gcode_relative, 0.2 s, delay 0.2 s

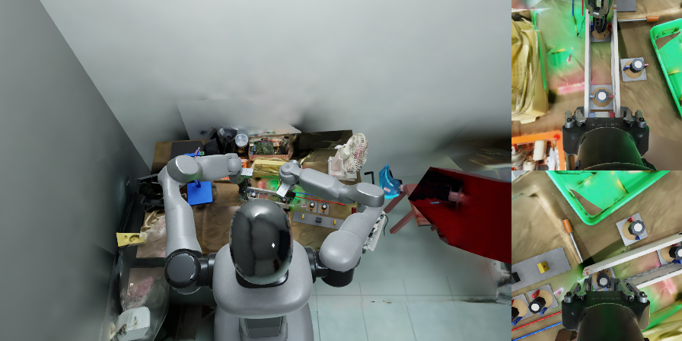R 448 -150 33, 1 3 -100, 58 82 3, 36. L 502 30 26, -7 -26 -96, -96 27 0, 65. Camera -193 9 1502, 49 -1 -87, -6 -100 -2

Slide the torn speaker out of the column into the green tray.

T1 G91 G1 X0.0 Y0.8 Z-0.3 A-0.2 B0.1 C-0.4 S36.1
T2 G91 G1 X0.0 Y0.0 Z0.0 A0.0 B0.0 C0.0 S23.9
